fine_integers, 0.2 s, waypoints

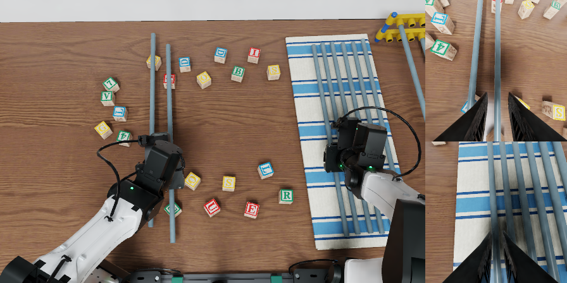R 330 -289 33, 58 0 -82, 2 -100 1, 17. L 279 140 80, 57 -7 -82, 5 -99 12, 31. Camera 17 31 925, 35 0 -94, -1 -100 0
33021,-28878,3325,29925,269,9544,1748,27949,13980,7953,28988,1334,9107,3137

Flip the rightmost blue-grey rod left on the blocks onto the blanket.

34282,-26899,7503,29543,401,10508,1730,27974,13914,7959,28932,1284,9080,3140
